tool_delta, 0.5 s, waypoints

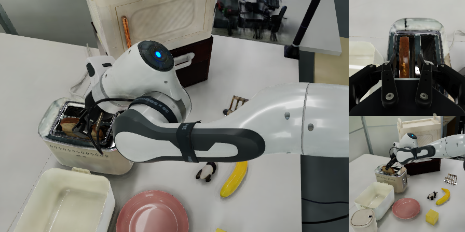R -246 602 405, -63 77 11, 18 1 98, 46. Camera 820, 0 82 58, 100 0 0

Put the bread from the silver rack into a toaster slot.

R500499441500500500501
